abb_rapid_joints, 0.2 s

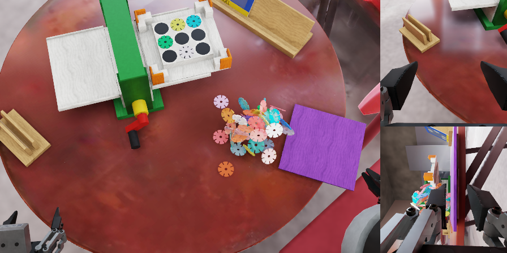R joints -117 66 44 61 109 -22 -80, 82 -507 6, 100 -5 1, 1 2 -100, 26. L joints 29 -23 42 -132 -64 16 -31, 418 76 153, 69 -49 -53, -58 -82 0, 74. Camera 93 -8 971, 31 -26 -91, -65 -76 0
T_ROB_R: MoveAbsJ [-117.5,66.0,43.7,61.0,109.3,-21.7,-79.9], vmax, fine, tool0;
T_ROB_R: g_MoveTo 25.6;
T_ROB_L: MoveAbsJ [28.5,-23.4,41.8,-132.3,-63.6,16.2,-31.3], vmax, fine, tool0;
T_ROB_L: g_MoveTo 74.4;

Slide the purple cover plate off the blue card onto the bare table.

T_ROB_R: MoveAbsJ [-117.0,66.0,44.1,62.6,109.8,-21.4,-77.7], vmax, fine, tool0;
T_ROB_R: g_MoveTo 19.5;
T_ROB_L: g_MoveTo 73.5;
